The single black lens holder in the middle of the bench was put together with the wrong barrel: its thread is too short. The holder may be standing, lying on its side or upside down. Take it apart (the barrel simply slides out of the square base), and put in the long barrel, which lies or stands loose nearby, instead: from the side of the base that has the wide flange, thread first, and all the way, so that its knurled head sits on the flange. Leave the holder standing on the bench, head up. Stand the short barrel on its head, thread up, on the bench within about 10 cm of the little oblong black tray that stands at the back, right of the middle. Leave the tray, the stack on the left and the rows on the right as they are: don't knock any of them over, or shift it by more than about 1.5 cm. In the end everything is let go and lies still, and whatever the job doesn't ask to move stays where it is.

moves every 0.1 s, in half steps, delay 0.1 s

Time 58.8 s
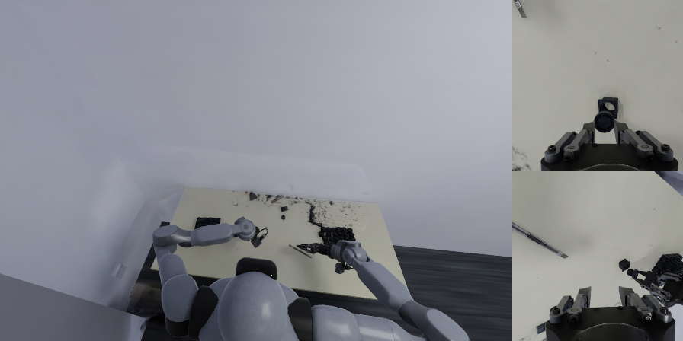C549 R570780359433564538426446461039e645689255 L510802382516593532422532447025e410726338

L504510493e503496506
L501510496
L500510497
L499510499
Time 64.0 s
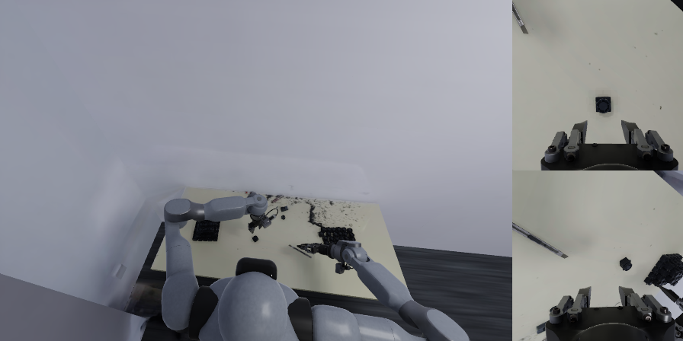C549 R570780359433564538426446461039e645689255 L511785380500600502419501442047e426695355

hold
hold
hold
hold
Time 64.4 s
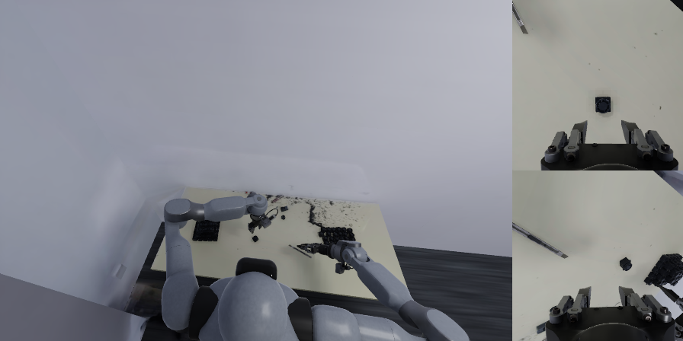C549 R570780359433564538426446461039e645689255 L511785380500600502419501442047e425695355

hold
hold
hold
hold
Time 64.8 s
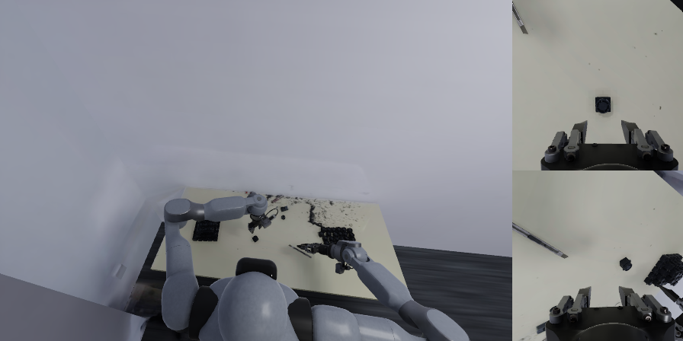C549 R570780359433564538426446461039e645689255 L511785380500600502419501442047e425695355

hold
hold
hold
hold
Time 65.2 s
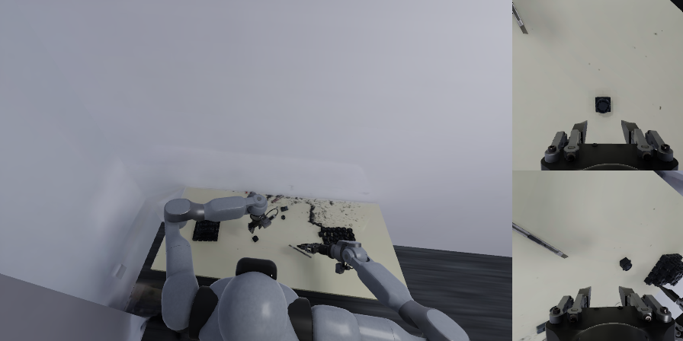C549 R570780359433564538426446461039e645689255 L511785380500600502419501442047e425695355

done
